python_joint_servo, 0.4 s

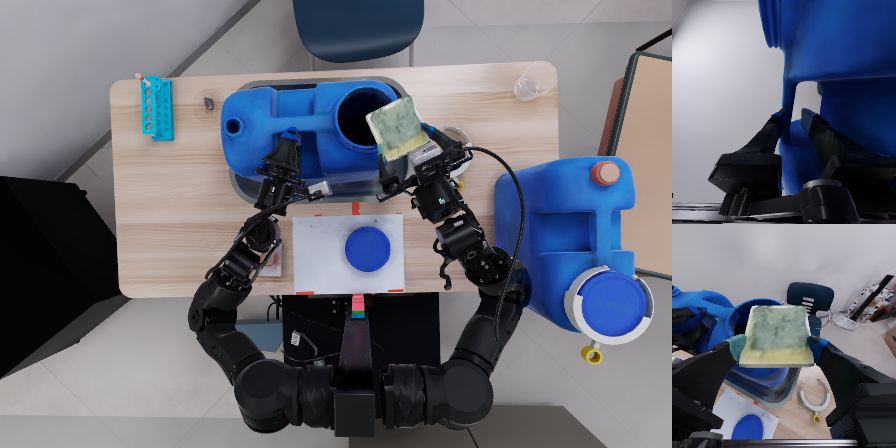R joints 58 31 -30 105 48 -17 -67, 429 -80 447, 85 38 -36, 41 -91 0, 72. L joints -38 -39 35 100 36 -20 18, 456 109 393, 95 -32 -3, -4 -1 -100, 16. Camera 304 0 1214, -2 5 -100, -3 -100 -4
right.servo_j([1.016, 0.548, -0.530, 1.841, 0.838, -0.292, -1.176])
right.gripper.move(0.072)
left.servo_j([-0.662, -0.678, 0.617, 1.751, 0.625, -0.345, 0.318])
left.gripper.move(0.016)

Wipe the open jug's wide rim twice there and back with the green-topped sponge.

right.servo_j([1.024, 0.540, -0.542, 1.832, 0.820, -0.298, -1.176])
right.gripper.move(0.031)
left.servo_j([-0.660, -0.676, 0.623, 1.753, 0.612, -0.358, 0.312])
left.gripper.move(0.042)
